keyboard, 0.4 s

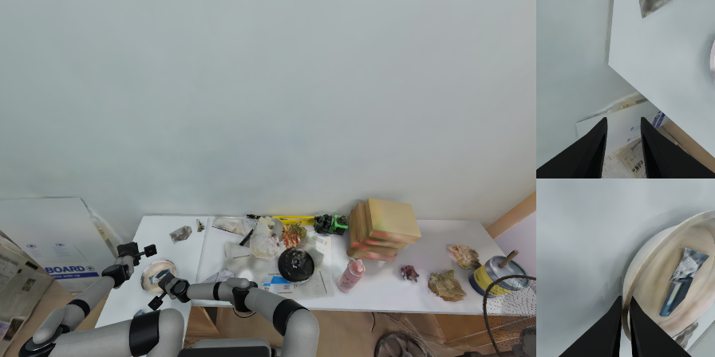R -433 1161 391, -41 87 26, -74 -48 47, 7. L -578 997 500, -23 64 73, 18 77 -62, 32. Camera 1204, 2 72 69, 100 -3 0

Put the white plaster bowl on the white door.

R> a1 i1 z25
